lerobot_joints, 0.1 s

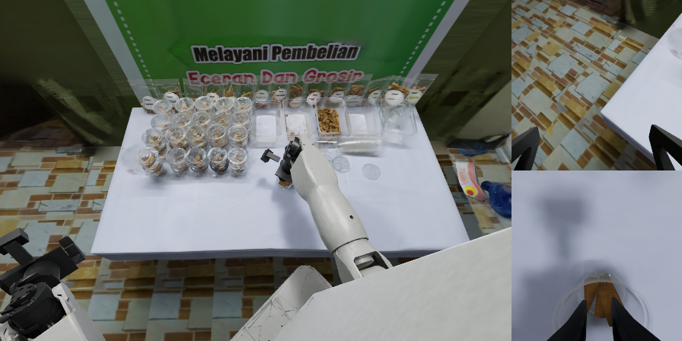R joints 1 5 -27 86 74 -40 71, 446 -381 53, 17 6 -98, 34 -94 0, 20. L joints -3 11 0 -109 1 54 1, 603 281 308, 79 6 -61, -3 -99 -14, 89. Torso joints -532. Base. Head -43 60. Camera 183 3 912, 36 -33 -87, -68 -73 -1
{"right_j1.pos": 1.4, "right_j2.pos": 4.8, "right_j3.pos": -26.9, "right_j4.pos": 86.3, "right_j5.pos": 74.0, "right_j6.pos": -40.4, "right_j7.pos": 71.5, "right_grip.pos": 22, "left_j1.pos": -3.0, "left_j2.pos": 10.7, "left_j3.pos": -0.2, "left_j4.pos": -109.1, "left_j5.pos": 1.5, "left_j6.pos": 53.8, "left_j7.pos": 1.1, "left_grip.pos": 99, "t1.pos": -532.5, "forward.pos": 0.0, "left.pos": 0.0, "turn_left.pos": 0.0, "pan.pos": -43.1, "tilt.pos": 60.3}

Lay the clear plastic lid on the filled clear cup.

{"right_j1.pos": 1.4, "right_j2.pos": 4.7, "right_j3.pos": -26.9, "right_j4.pos": 86.5, "right_j5.pos": 74.2, "right_j6.pos": -40.2, "right_j7.pos": 71.9, "right_grip.pos": 21, "left_j1.pos": -3.0, "left_j2.pos": 10.7, "left_j3.pos": -0.2, "left_j4.pos": -109.1, "left_j5.pos": 1.5, "left_j6.pos": 53.8, "left_j7.pos": 1.1, "left_grip.pos": 99, "t1.pos": -532.5, "forward.pos": -0.1, "left.pos": 0.0, "turn_left.pos": 0.0, "pan.pos": -43.0, "tilt.pos": 60.4}
